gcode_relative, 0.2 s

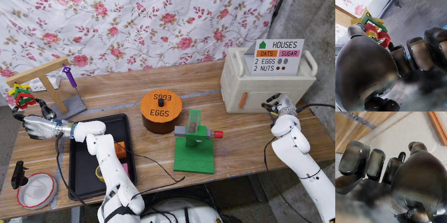R 573 -426 159, 70 23 -67, -32 95 -1, 15, tips 3 -159 236, 4 -183 238, 9 -149 145, 31 -153 139, 49 -153 126. L 647 544 243, 89 45 0, -45 89 0, 60, tips -38 138 229, -40 212 227, -17 158 128, 3 162 122, 21 171 111. Camera 48 100 885, 60 -10 -80, -16 -99 0

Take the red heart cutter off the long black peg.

T1 G91 G1 X0.0 Y0.0 Z0.0 A0.0 B0.0 C0.0 S14.6
T2 G91 G1 X-0.4 Y-0.1 Z0.3 A0.0 B0.0 C0.0 S16.5
T2 M100 (thumb) 0.3 0.9 -0.1
